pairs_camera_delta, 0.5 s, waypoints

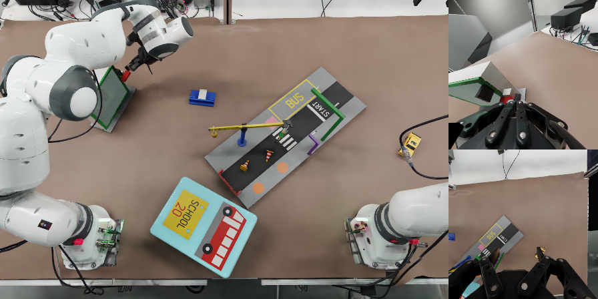R 600 -419 770, 2 32 95, 100 5 -4, 84. L -395 -340 1106, -79 21 57, 26 -72 64, 0. Camera 1045, -1 -34 -94

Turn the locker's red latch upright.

L: position x=-4 y=+18 z=+16 rotation rx=+0.3 ry=+1.0 rz=+0.4
